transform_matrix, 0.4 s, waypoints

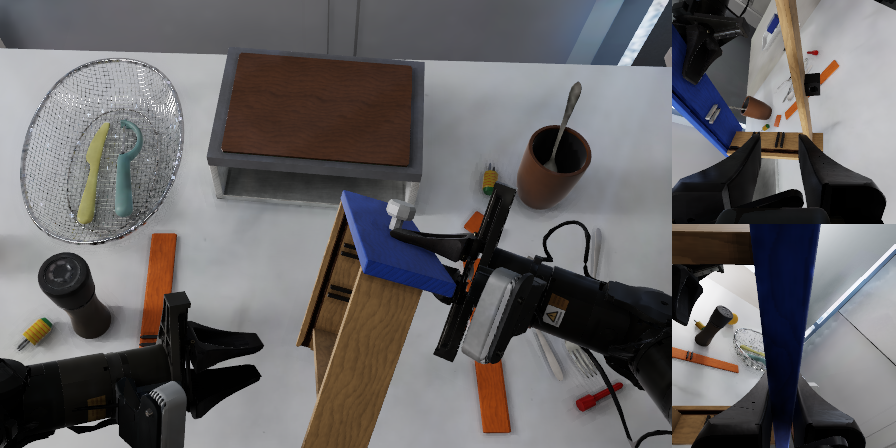R 301 -61 292, 40 91 -8, 72 -26 65, 12. L 216 83 202, 33 -88 -34, -56 10 -82, 32. Camera 5 7 861, 49 -1 -87, 2 -100 3
right matrix: -0.571 0.715 0.403 0.301 0.322 -0.257 0.911 -0.061 0.755 0.650 -0.083 0.292; gripper: 0.012
left matrix: -0.760 -0.561 0.327 0.216 -0.457 0.104 -0.883 0.083 0.462 -0.821 -0.335 0.202; gripper: 0.032

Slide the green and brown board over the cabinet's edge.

right matrix: -0.388 0.714 0.582 0.341 0.247 -0.528 0.812 -0.115 0.888 0.460 0.028 0.326; gripper: 0.000
left matrix: -0.684 -0.549 0.480 0.253 -0.612 0.074 -0.787 0.080 0.397 -0.832 -0.387 0.171; gripper: 0.061
